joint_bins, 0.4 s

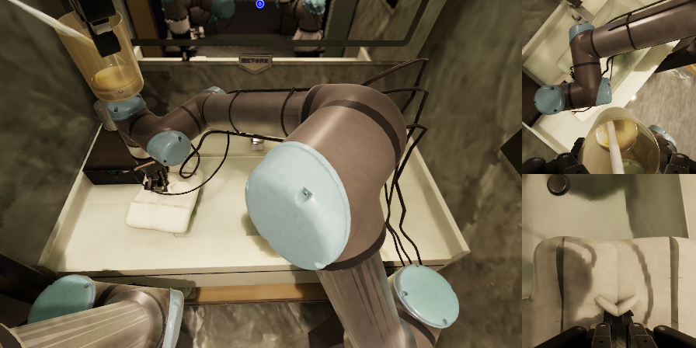R joints 138 -57 84 -117 -90 -33, 357 254 79, 0 0 -100, -99 15 0, 15. L joints -97 -73 -59 -138 90 -137, 216 176 601, 0 0 -100, -77 -64 0, 72. Camera -111 -1 763, 60 -5 -80, -4 -100 3

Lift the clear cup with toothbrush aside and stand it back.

126 128 127 127 127 117 1 128 128 128 128 128 128 94
